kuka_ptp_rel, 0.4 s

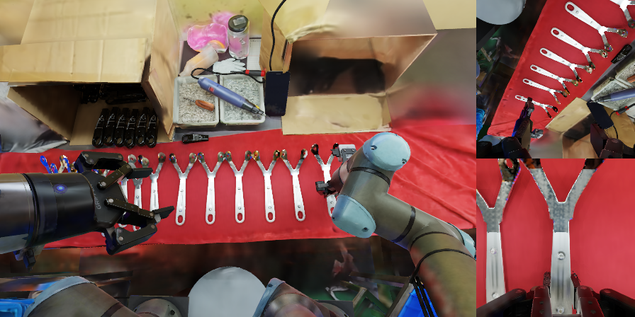R joints 62 -92 139 -137 -90 -211, 367 -266 42, -1 1 -100, 5 -100 -1, 24. L joints 62 -139 125 -110 -108 25, 275 134 396, 33 -52 -78, 84 54 0, 71. Camera 177 -1 788, 37 2 -93, 2 -100 -1

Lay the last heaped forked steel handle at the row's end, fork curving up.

R: PTP_REL {A1 0.00, A2 0.12, A3 0.19, A4 -0.35, A5 -0.04, A6 -0.15}
R: GRIP(0.0)
L: GRIP(70.2)
